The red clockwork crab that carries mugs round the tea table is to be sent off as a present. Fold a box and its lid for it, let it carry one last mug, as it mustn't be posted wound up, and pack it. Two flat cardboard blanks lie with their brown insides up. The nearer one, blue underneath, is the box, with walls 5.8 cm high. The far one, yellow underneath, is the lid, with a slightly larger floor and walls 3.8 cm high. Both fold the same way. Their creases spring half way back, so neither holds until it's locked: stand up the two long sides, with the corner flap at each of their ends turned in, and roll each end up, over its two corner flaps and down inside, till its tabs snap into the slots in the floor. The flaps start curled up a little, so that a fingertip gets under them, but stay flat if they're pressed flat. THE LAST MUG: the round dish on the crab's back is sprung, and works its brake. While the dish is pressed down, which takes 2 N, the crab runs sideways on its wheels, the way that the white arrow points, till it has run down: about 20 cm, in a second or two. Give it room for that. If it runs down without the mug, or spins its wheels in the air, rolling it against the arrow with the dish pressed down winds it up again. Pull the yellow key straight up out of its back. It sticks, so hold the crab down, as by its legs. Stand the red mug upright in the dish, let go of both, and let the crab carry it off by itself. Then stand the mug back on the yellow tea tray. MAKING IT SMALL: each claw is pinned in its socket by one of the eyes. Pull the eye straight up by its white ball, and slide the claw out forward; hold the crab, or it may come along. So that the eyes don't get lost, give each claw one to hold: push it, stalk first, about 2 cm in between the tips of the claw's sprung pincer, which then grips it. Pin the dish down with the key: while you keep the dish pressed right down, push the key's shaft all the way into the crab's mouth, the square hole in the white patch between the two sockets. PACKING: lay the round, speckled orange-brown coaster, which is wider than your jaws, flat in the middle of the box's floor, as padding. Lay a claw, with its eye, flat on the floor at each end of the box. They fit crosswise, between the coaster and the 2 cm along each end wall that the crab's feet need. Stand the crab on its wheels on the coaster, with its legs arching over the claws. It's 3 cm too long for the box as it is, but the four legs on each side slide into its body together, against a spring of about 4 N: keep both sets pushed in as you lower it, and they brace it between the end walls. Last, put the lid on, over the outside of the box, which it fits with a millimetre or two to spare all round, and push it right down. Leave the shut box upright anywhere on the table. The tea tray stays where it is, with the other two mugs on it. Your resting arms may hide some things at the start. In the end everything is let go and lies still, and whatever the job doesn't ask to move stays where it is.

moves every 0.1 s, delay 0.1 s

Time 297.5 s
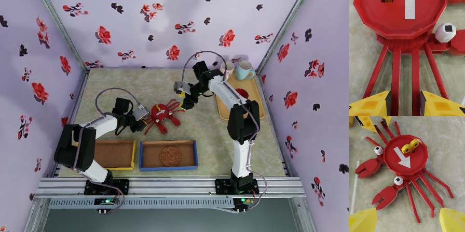C560 R509705390435576498497499600061 L464730374554577534555499416028

R459506490498486501500 L493507494497522504490
R463511489497487500500 L493507494497522504490
R470516487496490500500 L493508493498521504490
R475517488496491499500 L493508493498520504490
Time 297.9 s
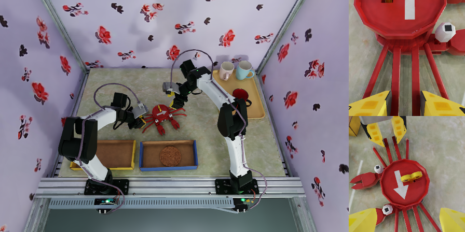C560 R496706390434575491484498599061 L463730376559577524539499408028

R481516488496493499500 L493508492498517504490
R486515490498495500500 L493508491498512504490
R490515489498496500500 L493508490498508504490
R492516490498497500500 L493508491498505504490
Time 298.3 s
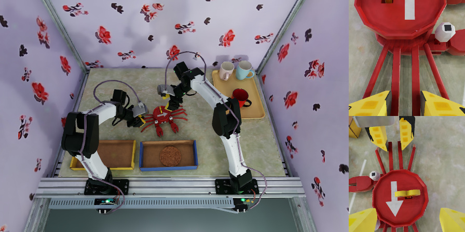C560 R491710389435575486480501598061 L463730377563576517527499404028

R491516491498497500500 L492508491497504505490
R490516493 L492508491497503505490
R490517494 L492508491497503505490
R490520493 L492508491497503505490
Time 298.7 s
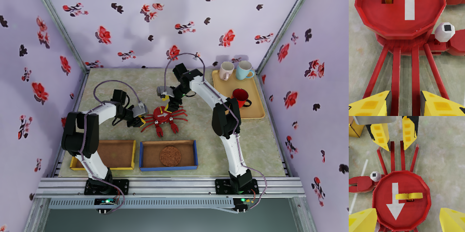C560 R491712388435575485479501598061 L463730377563576517526500403028

R491520493 L492508491497503505490
R492517494 L492508492496503505490
R492513495 L492508491496503505490
R493512495 L492508491496503505490
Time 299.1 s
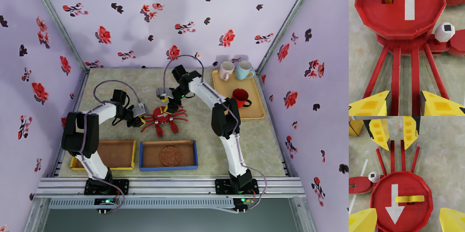C560 R490714388436575485478501598061 L463730377563576517526500403028

R494512494 L492508491497503505490
R494512494 L492508491497503505490
R494512494 L492508491497503505490
R494512494 L492508491497503505490
R494512494 L492508491497503505490
R495510494 L492508491497502505490
